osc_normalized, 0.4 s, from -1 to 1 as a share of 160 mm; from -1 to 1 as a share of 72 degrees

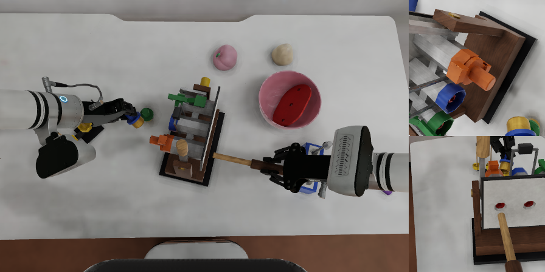R 263 -144 158, 17 69 -71, 97 -24 0, 18. L 377 145 142, 28 -50 -82, -19 81 -56, 17. Camera 149 3 782, 27 -3 -96, -1 -100 3

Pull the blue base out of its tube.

[0.000, 0.000, 0.000, 0.000, 0.000, 0.000, 1.00, -0.084, 0.081, -0.189, 0.237, -0.337, -0.266, 1.00]
